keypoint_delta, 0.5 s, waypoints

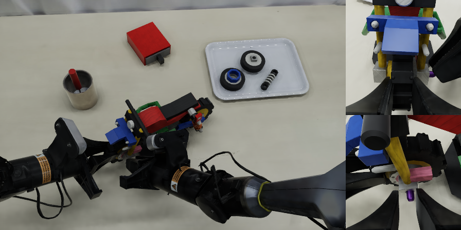R -53 651 234, -68 58 45, 74 53 42, 17. L -112 643 256, 73 51 46, 53 1 -85, 21. Camera 737, 3 88 47, 100 -4 0

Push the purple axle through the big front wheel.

R509504488498503494505506498 L500500500497500504502500497
